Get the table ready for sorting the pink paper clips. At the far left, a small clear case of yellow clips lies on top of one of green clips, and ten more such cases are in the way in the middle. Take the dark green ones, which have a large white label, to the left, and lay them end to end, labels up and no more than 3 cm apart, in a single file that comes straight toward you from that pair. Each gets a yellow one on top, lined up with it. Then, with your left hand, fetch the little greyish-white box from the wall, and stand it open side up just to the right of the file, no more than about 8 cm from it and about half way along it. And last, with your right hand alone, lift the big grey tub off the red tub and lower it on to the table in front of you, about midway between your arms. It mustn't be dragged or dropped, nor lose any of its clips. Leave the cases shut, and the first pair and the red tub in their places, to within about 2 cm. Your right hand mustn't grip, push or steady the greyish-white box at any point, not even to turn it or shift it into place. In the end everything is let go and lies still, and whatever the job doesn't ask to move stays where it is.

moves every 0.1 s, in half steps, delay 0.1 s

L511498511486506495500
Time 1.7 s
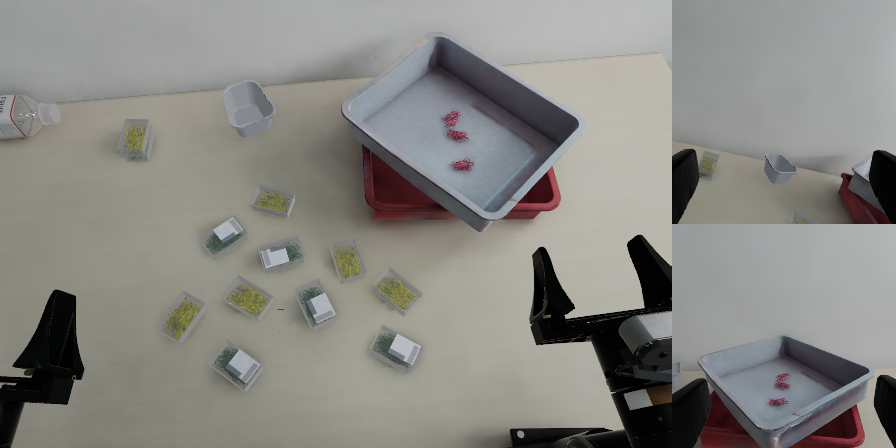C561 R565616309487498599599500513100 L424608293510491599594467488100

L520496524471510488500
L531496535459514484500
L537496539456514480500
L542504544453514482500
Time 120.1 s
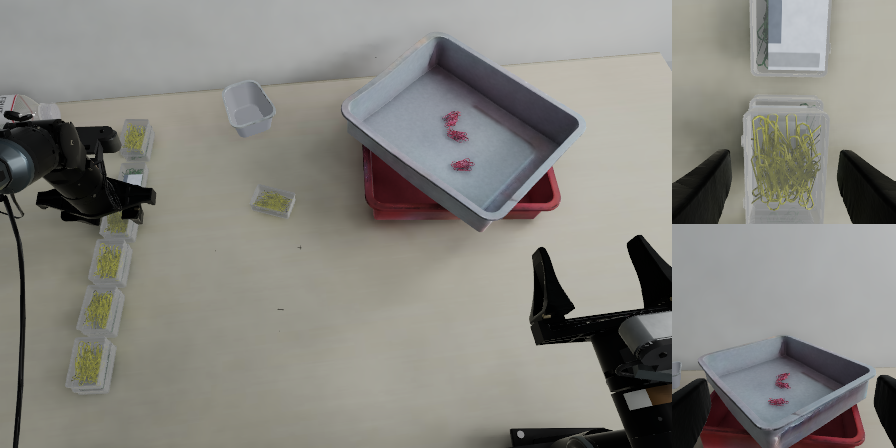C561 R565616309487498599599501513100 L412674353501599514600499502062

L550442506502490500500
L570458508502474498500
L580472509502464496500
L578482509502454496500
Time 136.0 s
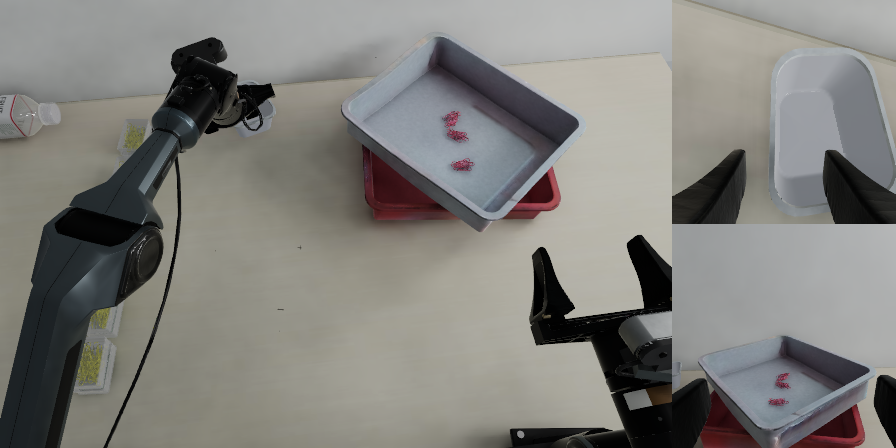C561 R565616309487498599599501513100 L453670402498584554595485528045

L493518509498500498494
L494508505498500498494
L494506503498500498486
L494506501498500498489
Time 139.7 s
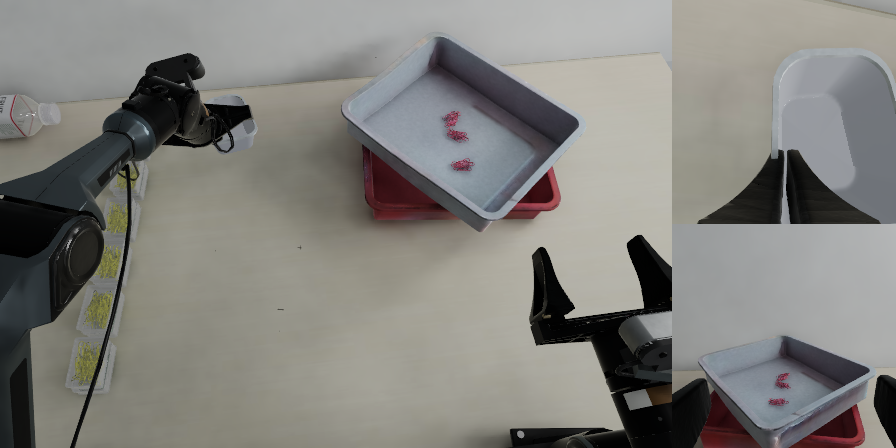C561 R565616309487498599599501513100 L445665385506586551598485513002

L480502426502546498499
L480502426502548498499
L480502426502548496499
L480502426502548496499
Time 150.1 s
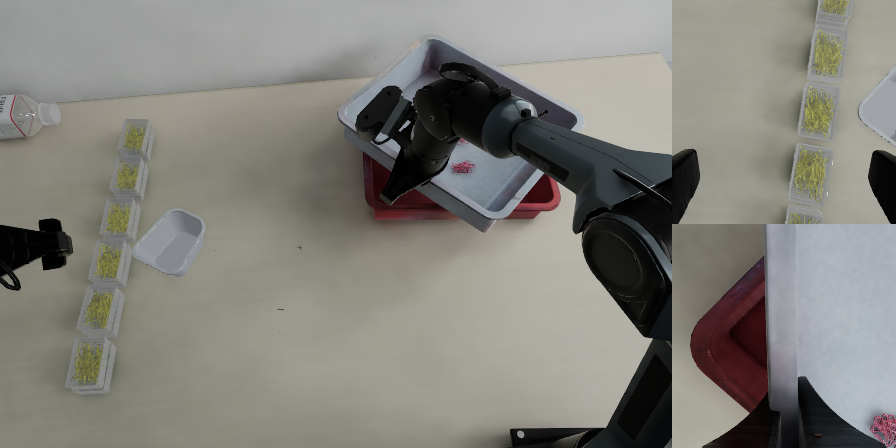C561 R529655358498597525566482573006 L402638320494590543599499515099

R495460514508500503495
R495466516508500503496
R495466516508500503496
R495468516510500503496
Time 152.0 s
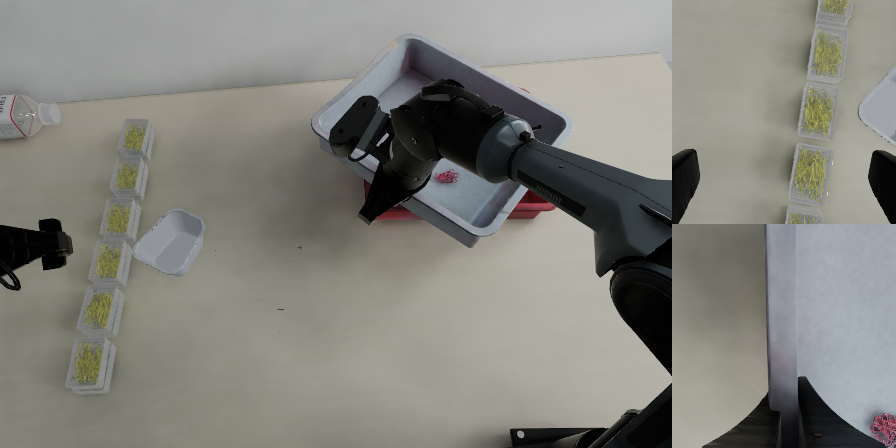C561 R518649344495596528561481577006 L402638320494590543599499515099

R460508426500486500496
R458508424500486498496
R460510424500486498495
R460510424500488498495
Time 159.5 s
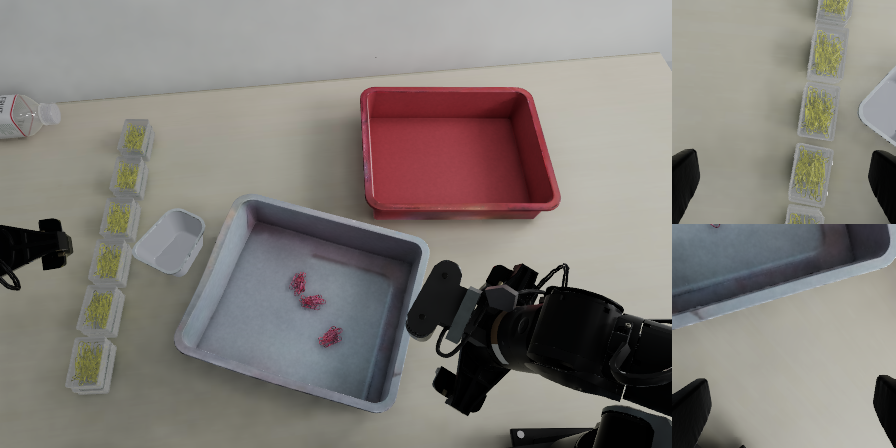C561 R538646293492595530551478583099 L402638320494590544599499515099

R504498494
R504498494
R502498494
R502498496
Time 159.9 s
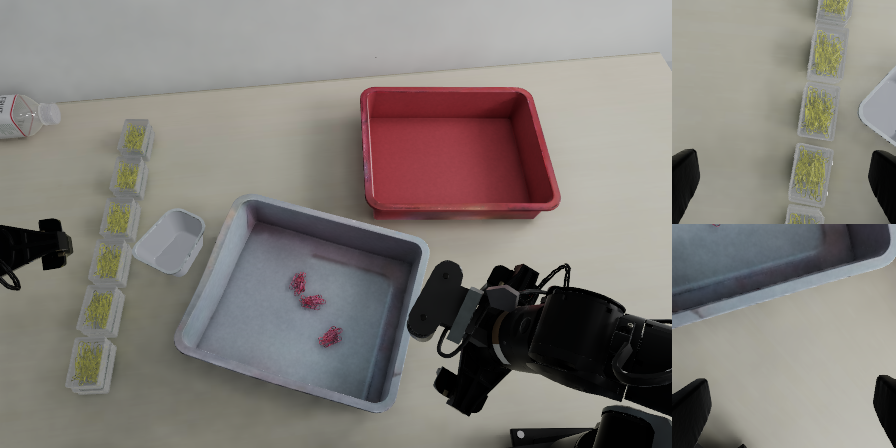C561 R538645293492595530551478583099 L402638320494590544599499515099

hold
hold
hold
hold
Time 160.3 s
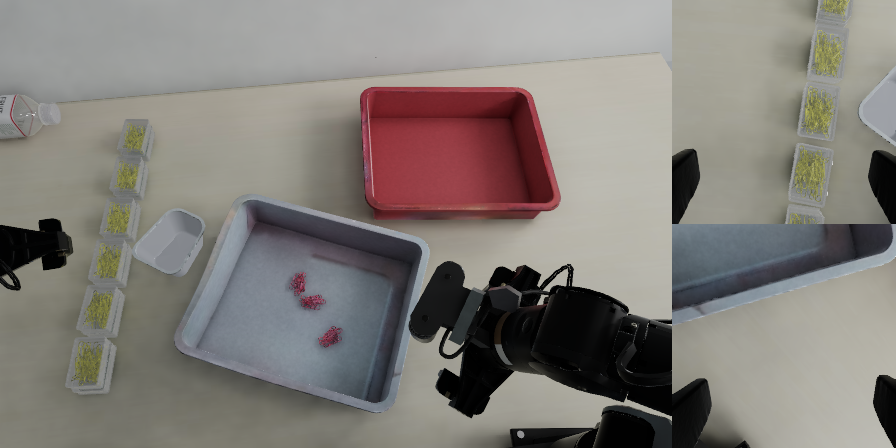C561 R538645293492595529551479583099 L402638320494590544599499515099

hold
hold
hold
hold
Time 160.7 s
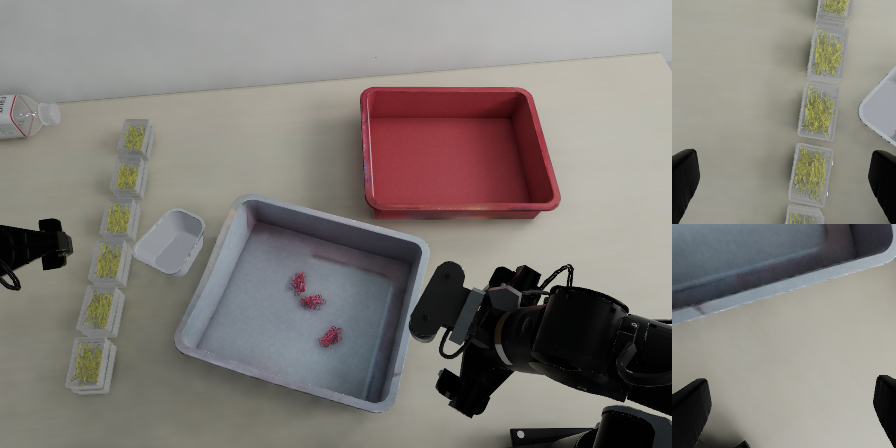C561 R538645293492595529551479583099 L402638320494590544599499515099

hold
hold
hold
hold
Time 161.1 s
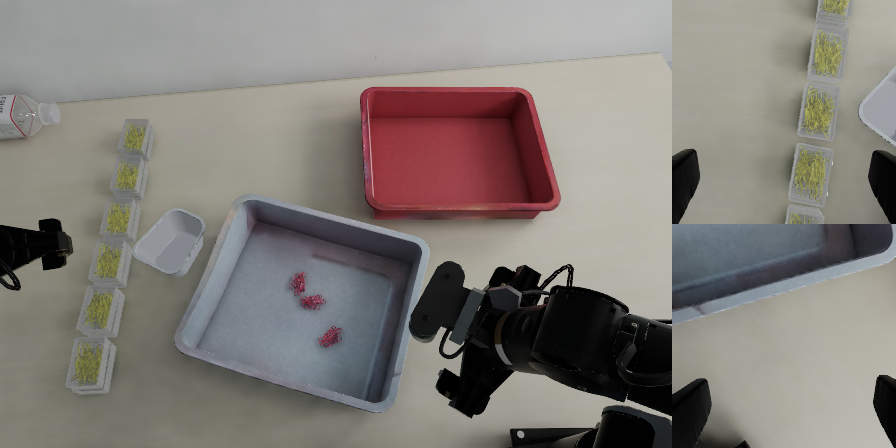C561 R538645293492595529551479583099 L402638320494590544599499515099

hold
hold
hold
hold
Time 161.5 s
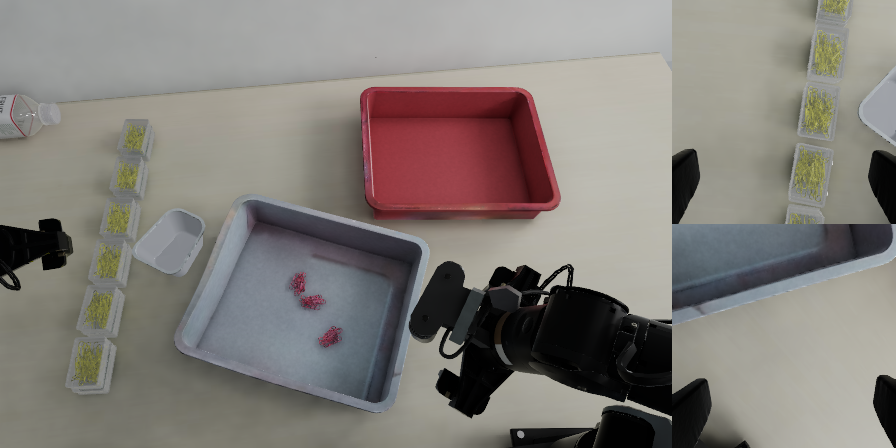C561 R538645293492595529551479583099 L402638320494590544599499515099

done
